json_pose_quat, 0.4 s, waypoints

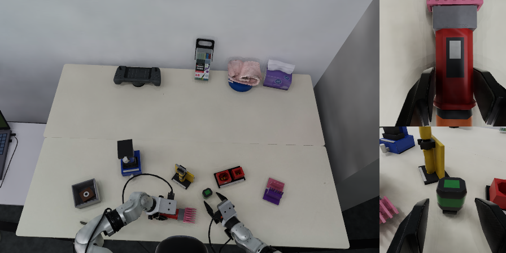R 287 -90 53, 76 59 -26, 61 -79 -1, 49. L 239 75 20, -5 -48 -87, -100 9 0, 36. Camera 26 -6 1099, 47 1 -88, 4 -100 1
{"right": {"position": [0.287, -0.090, 0.053], "rotation": [0.201, -0.751, -0.254, -0.576], "gripper": 0.049}, "left": {"position": [0.239, 0.075, 0.020], "rotation": [0.186, 0.652, -0.716, 0.168], "gripper": 0.036}}

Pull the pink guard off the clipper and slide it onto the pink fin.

{"right": {"position": [0.258, -0.106, 0.088], "rotation": [0.250, -0.656, -0.373, -0.607], "gripper": 0.050}, "left": {"position": [0.254, 0.052, 0.069], "rotation": [0.212, 0.598, -0.725, 0.267], "gripper": 0.000}}
